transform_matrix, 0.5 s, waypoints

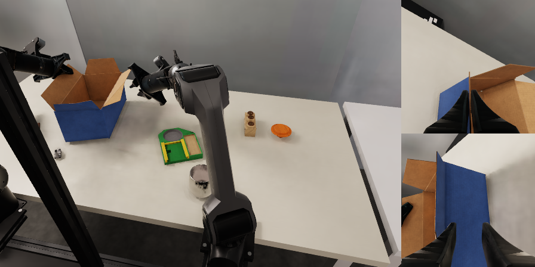R 448 76 141, 38 76 -53, 2 -58 -81, 30. L 465 336 170, 79 -26 -56, 12 -83 55, 3. Camera -316 -294 630, 75 15 -64, 20 -98 1
right matrix: 0.926 0.022 0.378 0.448 -0.296 -0.580 0.759 0.076 0.236 -0.814 -0.531 0.141; gripper: 0.030
left matrix: 0.603 0.118 0.789 0.465 0.502 -0.825 -0.259 0.336 0.621 0.552 -0.557 0.170; gripper: 0.003

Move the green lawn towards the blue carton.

right matrix: 0.928 0.028 0.372 0.446 -0.289 -0.574 0.766 0.077 0.235 -0.818 -0.525 0.147
left matrix: 0.602 0.118 0.790 0.465 0.503 -0.825 -0.260 0.336 0.621 0.553 -0.555 0.170; gripper: 0.000
